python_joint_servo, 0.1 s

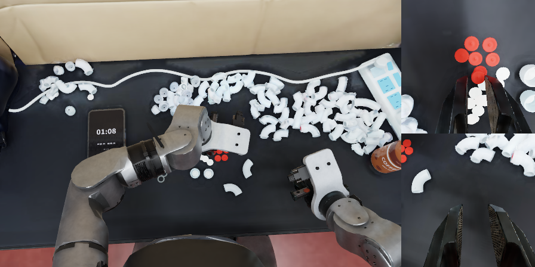R joints 24 -64 -10 -45 72 46 -15, 194 -191 70, 59 22 -78, 34 -94 -1, 23. L joints -67 17 -67 11 8 56 -69, 257 -27 19, -5 -21 -98, -98 20 1, 14. Camera 107 -3 766, 24 0 -97, -3 -100 -1
right.servo_j([0.418, -1.118, -0.175, -0.792, 1.258, 0.802, -0.266])
right.gripper.move(0.023)
left.servo_j([-1.161, 0.305, -1.164, 0.184, 0.145, 0.977, -1.203])
left.gripper.move(0.014)

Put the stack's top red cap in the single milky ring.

right.gripper.move(0.022)
left.servo_j([-1.177, 0.320, -1.161, 0.150, 0.142, 1.002, -1.223])
left.gripper.move(0.003)
